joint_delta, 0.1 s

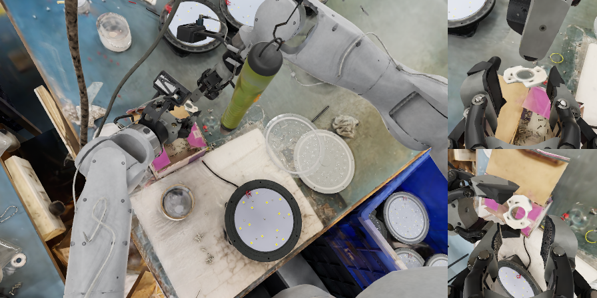R joints -10 -69 22 -53 9 8 71, 560 -52 152, 7 59 -81, 29 -79 -54, 47. L joints 33 -68 -33 -63 46 -38 -14, 554 -20 128, 32 -85 -42, -94 -35 0, 48. Camera 329 166 748, 14 -31 -94, -53 -82 19

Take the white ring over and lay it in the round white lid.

R500517496474493516499501 L507511498482495512495495
